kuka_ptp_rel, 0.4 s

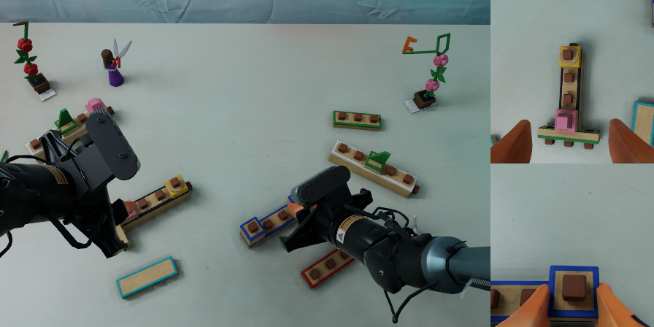R joints 35 91 -18 9 -24 -2, 267 -124 50, 62 36 -70, 50 -87 0, 31. L joints -33 64 -49 -2 51 29, 227 152 201, 42 -26 -87, -81 -53 -24, 53. Camera -11 -3 706, 48 -3 -88, -2 -100 2

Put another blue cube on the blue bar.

R: PTP_REL {A1 -0.10, A2 0.83, A3 0.59, A4 -0.27, A5 1.18, A6 0.11}
R: GRIP(0.0)
L: GRIP(53.5)
